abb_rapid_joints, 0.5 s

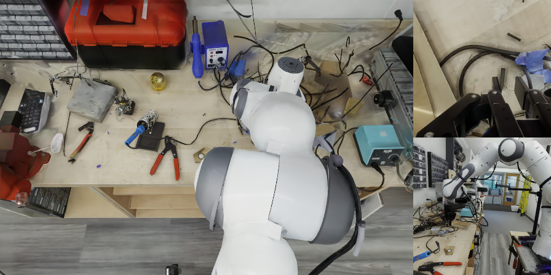R joints -13 38 -4 -100 5 138 10, 638 -190 55, 0 1 -100, 50 86 1, 24. Camera 151 28 936, 45 0 -89, 0 -100 0
MoveAbsJ [-13.1,37.9,-3.9,-99.7,5.0,138.0,10.1], vmax, fine, tool0;
g_MoveTo 23.7;

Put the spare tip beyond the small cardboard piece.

MoveAbsJ [-12.6,42.6,-4.3,-95.7,5.2,138.8,11.8], vmax, fine, tool0;
g_MoveTo 23.4;
